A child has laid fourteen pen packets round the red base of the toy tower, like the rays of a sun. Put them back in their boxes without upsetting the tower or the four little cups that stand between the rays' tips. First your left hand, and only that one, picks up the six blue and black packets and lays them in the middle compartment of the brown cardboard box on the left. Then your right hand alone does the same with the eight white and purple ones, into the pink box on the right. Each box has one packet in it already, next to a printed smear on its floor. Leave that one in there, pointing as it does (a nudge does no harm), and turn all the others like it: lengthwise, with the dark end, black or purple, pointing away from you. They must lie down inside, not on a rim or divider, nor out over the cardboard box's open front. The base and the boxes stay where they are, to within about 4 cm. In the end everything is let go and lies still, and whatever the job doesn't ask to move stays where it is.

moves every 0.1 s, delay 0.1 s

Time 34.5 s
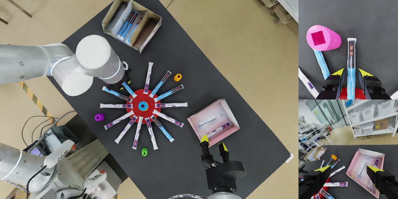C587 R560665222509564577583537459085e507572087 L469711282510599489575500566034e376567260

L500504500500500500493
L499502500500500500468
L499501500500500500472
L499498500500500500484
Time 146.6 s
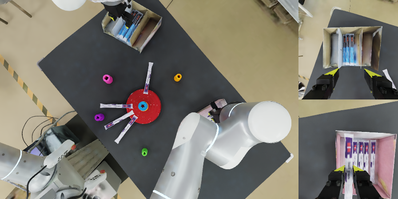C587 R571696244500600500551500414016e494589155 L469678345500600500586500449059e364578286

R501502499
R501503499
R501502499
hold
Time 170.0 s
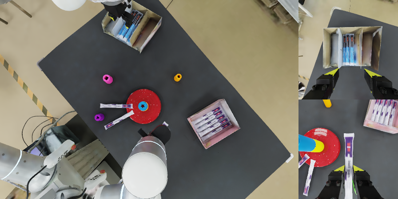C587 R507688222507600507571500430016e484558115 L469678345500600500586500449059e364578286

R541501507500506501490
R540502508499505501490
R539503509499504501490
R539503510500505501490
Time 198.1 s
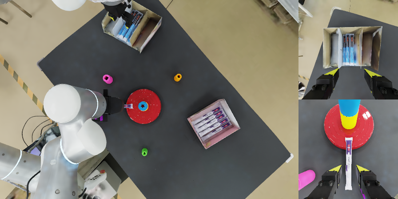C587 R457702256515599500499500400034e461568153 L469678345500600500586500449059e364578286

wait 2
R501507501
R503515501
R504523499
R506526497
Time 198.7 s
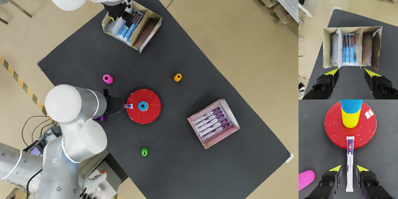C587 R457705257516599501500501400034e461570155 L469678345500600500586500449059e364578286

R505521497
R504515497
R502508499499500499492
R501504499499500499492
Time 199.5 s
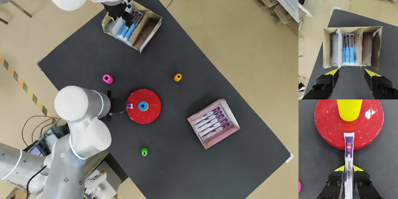C587 R459712256517599499500499400016e460572158 L469678345500600500586500449059e364578286

R499484501501500500484
R499475501
R498460502
R497451503501498501490
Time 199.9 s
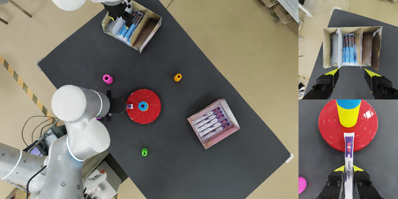C587 R459705255517599498499498400016e461569154 L469678345500600500586500449059e364578286

R497446506502497502490
R497448506502496502490
R499453505502496502490
R499456504502496502490
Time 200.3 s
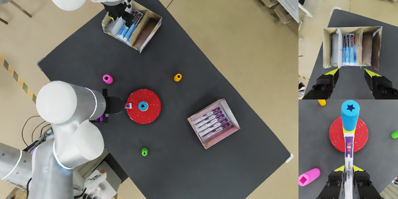C587 R459687255516599499505499400016e463564146 L469678345500600500586500449059e364578286

R507461502502496502490
R514464502501496502490
R525476499501497502490
R532485499501498502490
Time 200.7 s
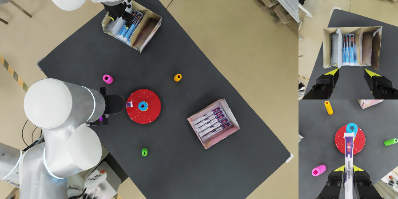C587 R464675256514599501512500401016e467562140 L469678345500600500586500449059e364578286

R538495496500498502490
R540498496500497502490
R540499496500497502490
R540499495500498502490
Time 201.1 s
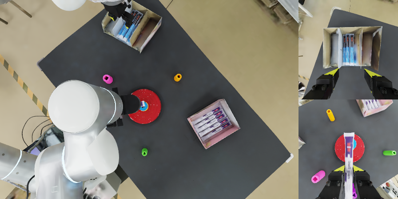C587 R477673254512599502518499402016e474562136 L469678345500600500586500449059e364578286

R540499495500498502490
R540500495500497501490
R540500496501497501490
R539500495500498502490
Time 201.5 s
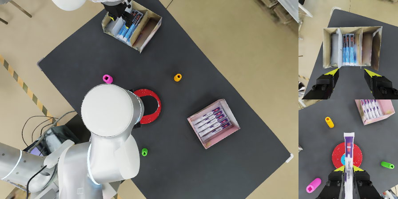C587 R492674253510599502524500403016e481564134 L469678345500600500586500449059e364578286

R540500495500498502490
R541499497500498502490
R540500496500498502490
R540501496500498501490
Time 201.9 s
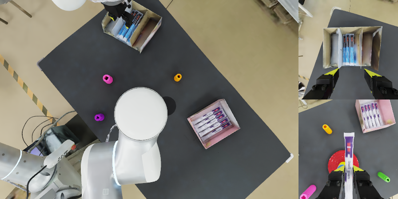C587 R506674251508600502529500404016e487567132 L469678345500600500586500449059e364578286

R540504495500497501490
R539506495500497501490
R539509495500498502490
R539511495500498502490
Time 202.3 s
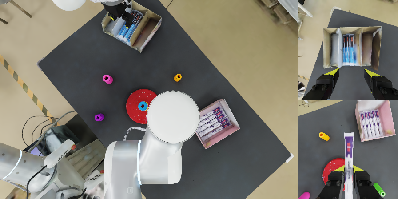C587 R520675250506600502534500406016e492570131 L469678345500600500586500449059e364578286

R538513495500498502490
R537515495499497501490
R537515496499497501490
R537515496500497501490
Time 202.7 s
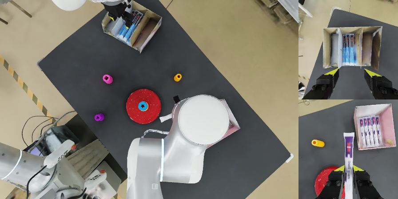C587 R534680248505600502540500408016e498575132 L469678345500600500586500449059e364578286

R537515495500498501490
R537515495499498502490
R537514495499497502490
R537514497500497501490
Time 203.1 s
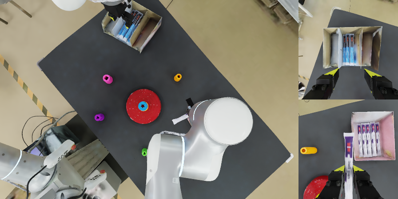C587 R547685246503600501545500411016e502581134 L469678345500600500586500449059e364578286

R536514496500498501490
R535515496499498501490
R522510498
R519510499500499501490
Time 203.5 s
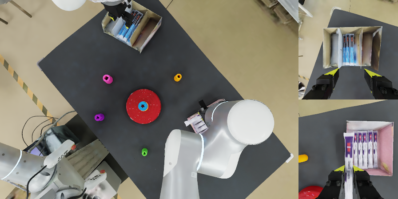C587 R560689245502600501548499412016e506586136 L469678345500600500586500449059e364578286

R518510498500497502490
R516508498
R515508498500499501490
R512507500
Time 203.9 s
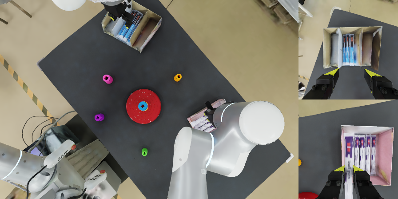C587 R566692244501600501551500414016e508590138 L469678345500600500586500449059e364578286

R510508499
R508507499
R507506499
R506506500
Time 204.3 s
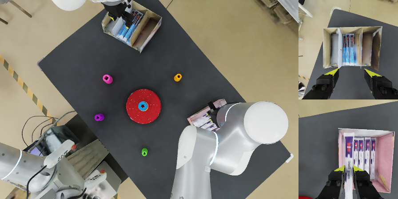C587 R569694244501600501551500414016e509593139 L469678345500600500586500449059e364578286

R505505499
R504505499
R505505499
R505505499
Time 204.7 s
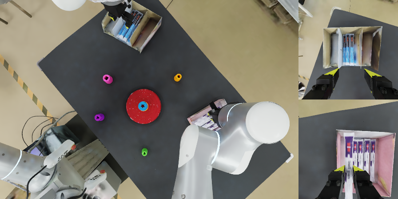C587 R571696244501600501551500414016e510594139 L469678345500600500586500449059e364578286

R504504499
R502502500
hold
hold
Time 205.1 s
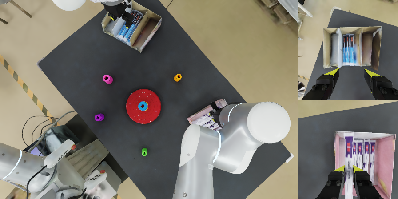C587 R572696244501600501551500414016e510595140 L469678345500600500586500449059e364578286

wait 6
R499504500
R498508500
R498517499
R498525498
R499527497
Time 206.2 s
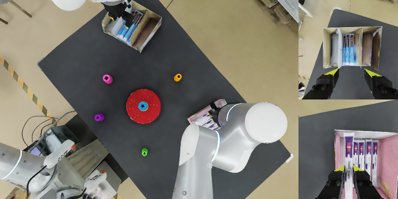C587 R571701245501600502551501414016e511596140 L469678345500600500586500449059e364578286

R499526497
R500518498
R500513499
R500506500499499500514
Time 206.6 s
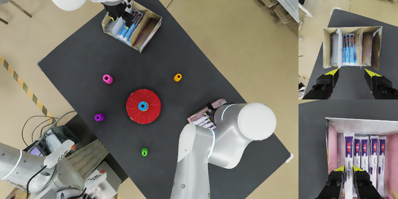C587 R571708244500600501551501414016e512599141 L469678345500600500586500449059e364578286

R500503500500499500507
R501498500500500500505
R501496500
R500487501
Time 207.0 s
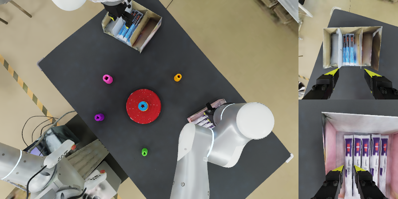C587 R571709243500600500552500414023e512599142 L469678345500600500586500449059e364578286

R500480502
R500470503
R501464504
R499456498
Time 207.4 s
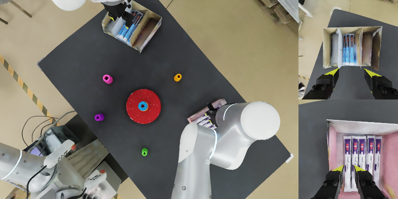C587 R571702243499600499552499414023e511596139 L469678345500600500586500449059e364578286

R497451493
R493454484502500499512
R491461479502500499512
R488471473501499500520
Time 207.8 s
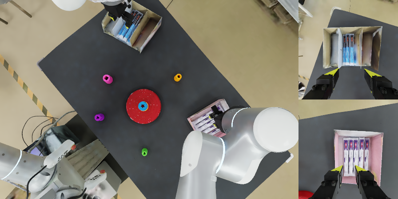C587 R569686238500600500552500414034e510588132 L469678345500600500586500449059e364578286

R488475471500499500513
R491483479500500500519
R495489488500500500513
R497494493500500499508
